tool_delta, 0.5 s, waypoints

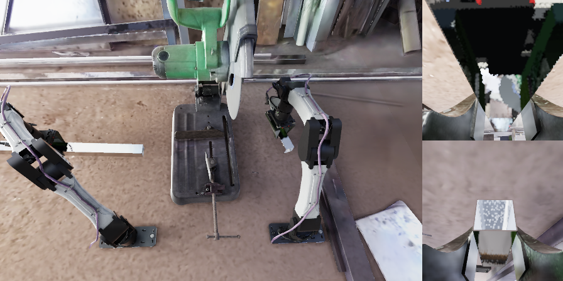R 313 849 530, 0 100 1, 95 0 32, 39. L -583 807 424, 6 100 4, -2 -4 100, 39. Camera 910, 1 86 50, 100 -1 0

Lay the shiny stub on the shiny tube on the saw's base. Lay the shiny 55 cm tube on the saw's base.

R495498470501498537461 L401507457498489494461
